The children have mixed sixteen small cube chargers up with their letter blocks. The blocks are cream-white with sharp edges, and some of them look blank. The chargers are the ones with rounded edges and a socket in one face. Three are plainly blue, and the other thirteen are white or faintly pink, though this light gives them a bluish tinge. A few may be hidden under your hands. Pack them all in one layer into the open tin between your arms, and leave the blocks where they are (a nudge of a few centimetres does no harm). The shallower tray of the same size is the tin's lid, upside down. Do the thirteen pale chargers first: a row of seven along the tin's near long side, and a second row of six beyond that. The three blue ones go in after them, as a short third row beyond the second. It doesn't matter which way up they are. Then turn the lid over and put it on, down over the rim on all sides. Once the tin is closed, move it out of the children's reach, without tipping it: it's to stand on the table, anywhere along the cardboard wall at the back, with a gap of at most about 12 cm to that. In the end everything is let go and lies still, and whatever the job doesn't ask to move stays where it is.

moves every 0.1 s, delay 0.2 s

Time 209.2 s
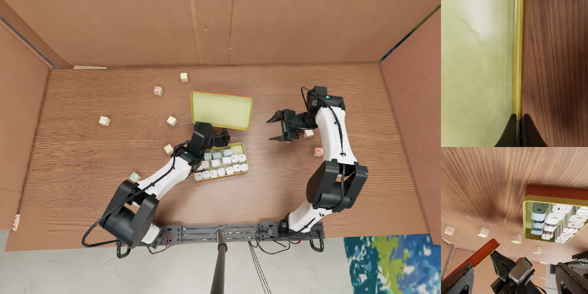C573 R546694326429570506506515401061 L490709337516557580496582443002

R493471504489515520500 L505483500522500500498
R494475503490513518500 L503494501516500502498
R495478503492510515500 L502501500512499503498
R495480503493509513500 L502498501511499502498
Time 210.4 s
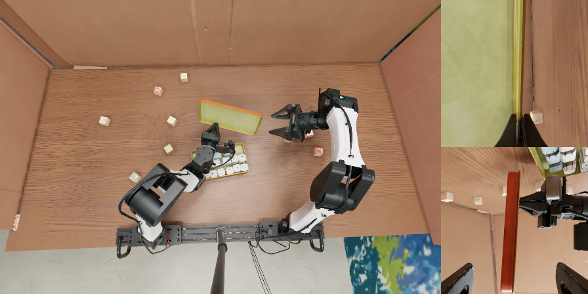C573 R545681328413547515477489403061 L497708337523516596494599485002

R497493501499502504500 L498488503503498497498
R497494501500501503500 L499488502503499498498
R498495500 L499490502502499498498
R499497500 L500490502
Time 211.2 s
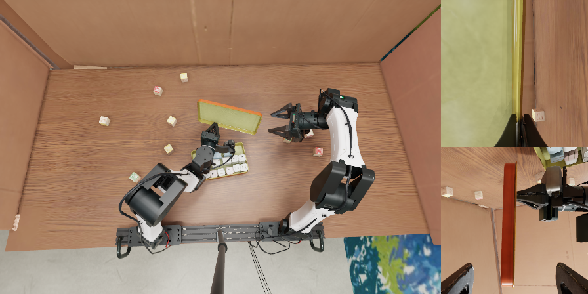C573 R545680328412544516476487404061 L497707337522515596494599486002

L501493501
L501495501
L501498501
L502498501
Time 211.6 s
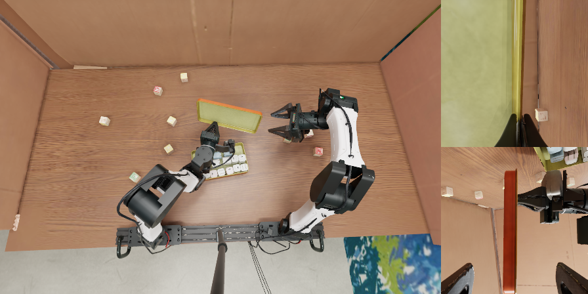C573 R545680328411544516476487404061 L497705337522514597495599487002

L501499501
hold
hold
hold
R488506503
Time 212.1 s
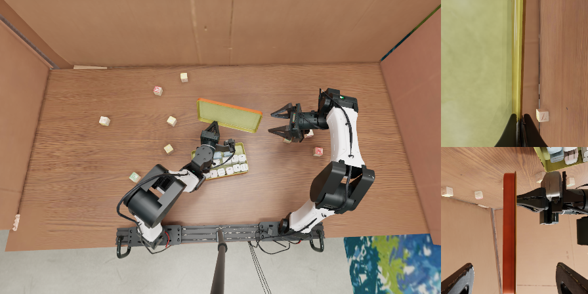C573 R545680328411544516476487404061 L497705338522513597496599487002

R476513507500498500500
R465520505496498501500
R459526502491498502500
R472520497490500502500
R486513493489501502500
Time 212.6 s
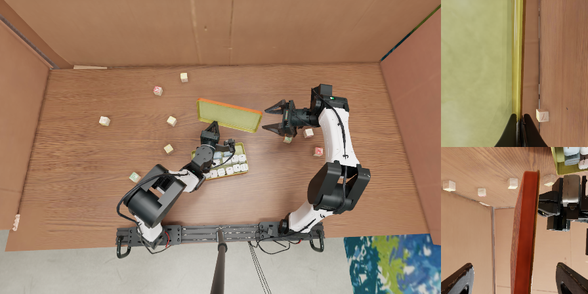C573 R538683333412544518479496402061 L497705338522513597496599487002

R496508493492502501500
R498507494494501501500
R498507493495500501479
R498507493496500500479
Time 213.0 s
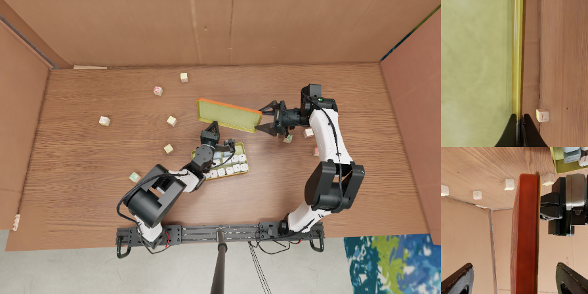C573 R534685333411544516478490403061 L497705338522513597496599487002

R498506495497500500490
R498504496
R498501498
R498500499
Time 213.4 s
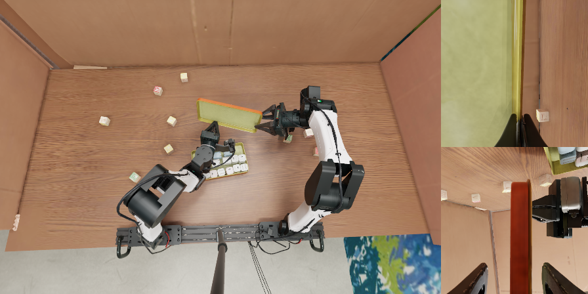C573 R533686332411544515478487403041 L497705338522513597496599487002

R499500500500500500460
R500501500500500500460
R500501500500500500485
R500501500500500500488
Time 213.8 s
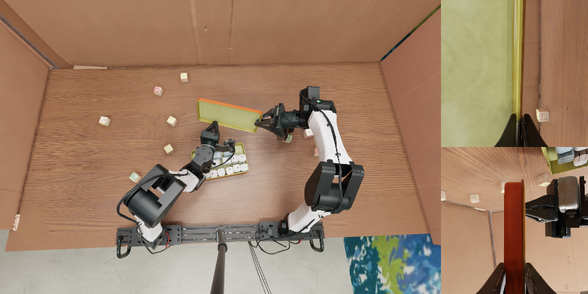C573 R533686331411544514478486403014 L497705338521513597496599487002

R501501500500500500488
R501501500500500500488
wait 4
L500501500500501500528
L500501500500500500528
L500502500500500501517
L500503500
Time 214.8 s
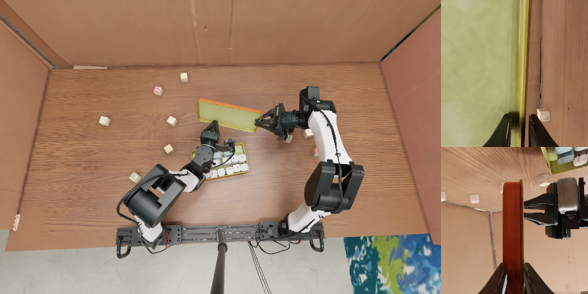C573 R533687331411544514478486403013 L497704338521513597497599488012

L500503500
L500503500
L500502500
L500502500
L492500488499499501531
L484499475499498501531
L478497466499497501514
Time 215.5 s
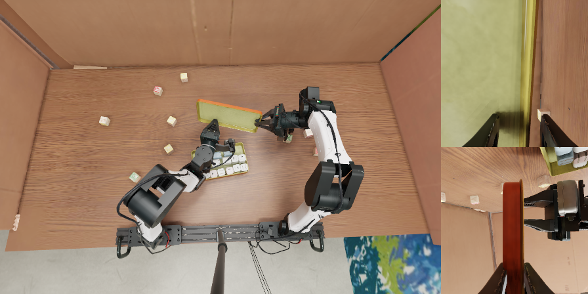C573 R533687331411544514478486403013 L497704338521512597497599488037

L469490480501493499500
L460488497502489498500
L453492507501487499500
L459495506500489499500
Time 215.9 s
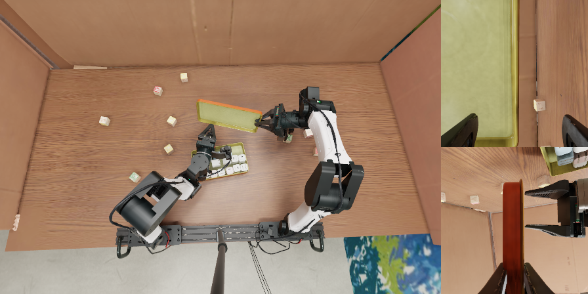C573 R533687331411544514478486403013 L492704331519514597496599487059

L459494506500489499500
L457495506500489499500
L450496508500486499500
L461498504499490500500
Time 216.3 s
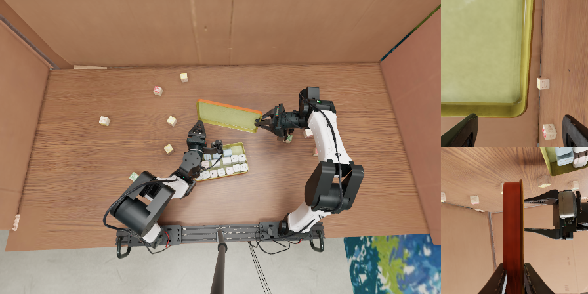C573 R533687331411544514478486403014 L482703334510513599497599488059

L461498502499490500500
L457497501499489500500
L450498503499487499500
L462499500499490499500
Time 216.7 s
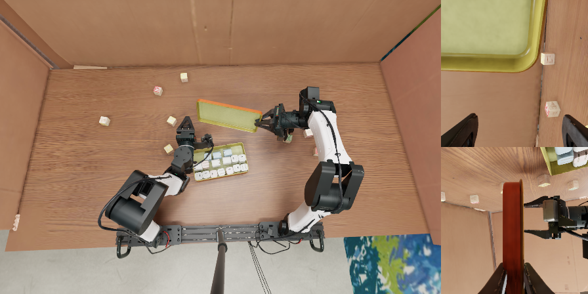C573 R533687331411544514478486403014 L471702338499512599499599488059

L462499498499490500500
L458499497499489499500
L450499497499487499500
L461500495499490499500
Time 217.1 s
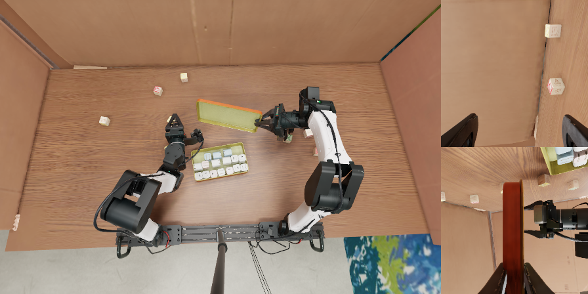C573 R533687331411544514478486403014 L459702340488512599500599488059

R498501499505498499490 L462500494499490499500
R496503496510496498490 L458500493499489499500
R495504493513495497490 L451500493499487499500
R494505489509496498490 L462500492499490499500
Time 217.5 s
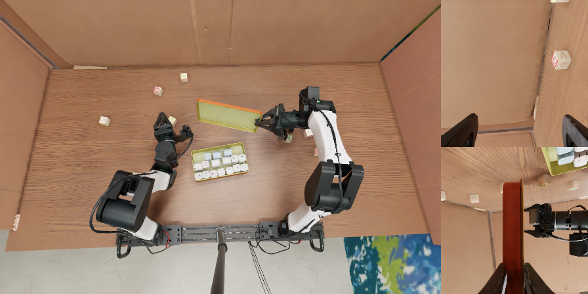C573 R533687332411544515479489403014 L445702341475512596502599488059

R492503487510495497490 L463500492499490499500
R492502487512495497490 L459500493500489499500
R491503486514494496490 L452499493500487499500
R493503487511495497490 L464499494500490499500
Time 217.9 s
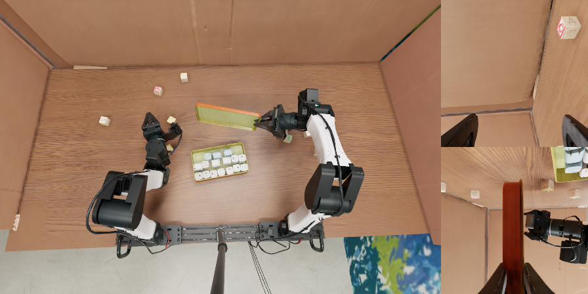C573 R532688331411543516481499402014 L434702341466513593503599488059

R492505485513494496490 L480499495500494499500
R490507484517493495490 L492499497
R488508482521492494490 L494499497
R488508481522492494490 L494499497
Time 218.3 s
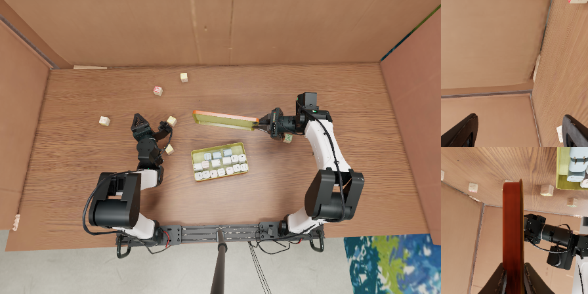C573 R530689329411542519487516402014 L423702340457513589504599488059

R490510481522492493490 L494499497
R490511481521492493490 L494499497
R490512482522492492490 L494498497
R490512482522492492490 L496497498
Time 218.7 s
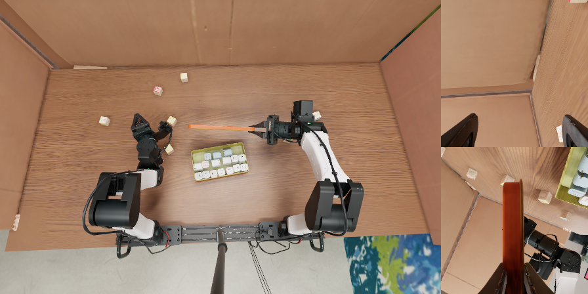C573 R527690325411540522496541409013 L423702340457513589504599488059

R491513482522492492490 L498497498
R491513483523492492490 L499496499
R491513483523492492490 L500497499
R491513483523493492490
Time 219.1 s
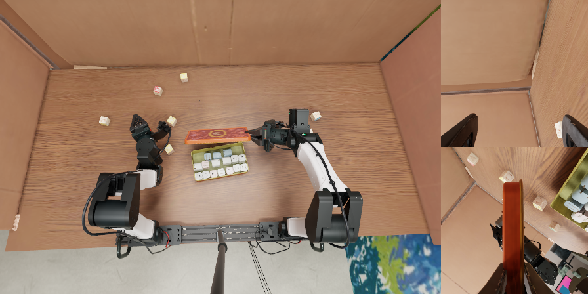C573 R524692321411538524506562422013 L422702340455513588505599488059

R491513483523493492490
R492514483522493492490
R492514484522493492490 L500502499
R492514485523493492490
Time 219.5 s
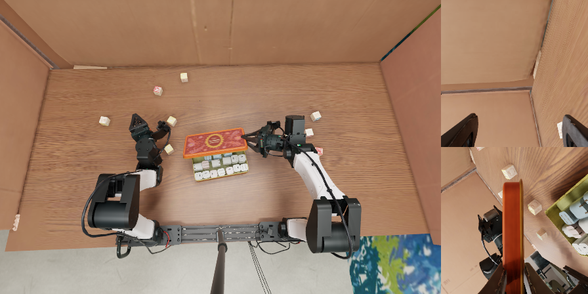C573 R521694317410535525515580442013 L422701340455513588505599488059

R492514484524494492490
R492514484524494492490
R493514485521494492490
R494513487518495492490
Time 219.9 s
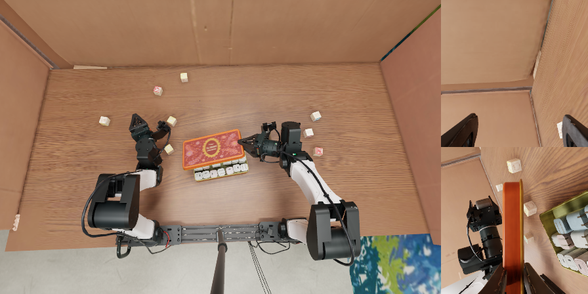C573 R518697313409532526523591466013 L422701340455513588505599488059

R495512489517497493490
R496510490516497494490
R496511490514498494490
R496511490514498494490
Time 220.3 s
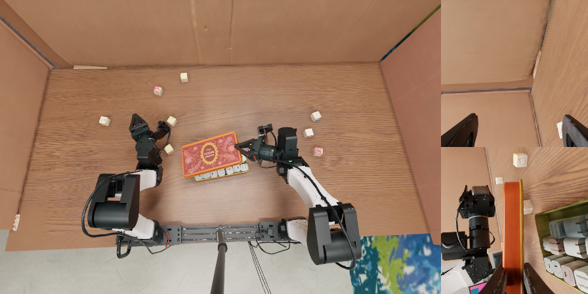C573 R515699310408530526528595486014 L422701340455513588505599488059

R497511491512499495490
R500509494508500495490
R501508496504501496490
R501507497502502497490
